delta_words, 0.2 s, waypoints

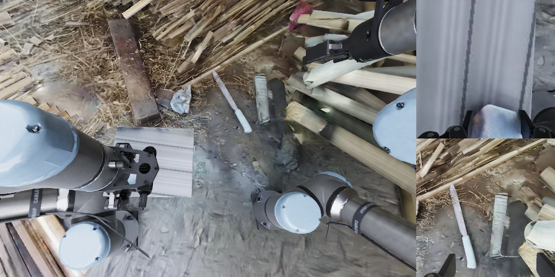R 316 332 350, -8 87 48, 99 2 15, 88. L -166 462 52, 0 100 0, 0 0 -100, 54. Camera 765, 6 94 34, 100 -7 0

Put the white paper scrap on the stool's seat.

L up 10 tipaway 0 open 22
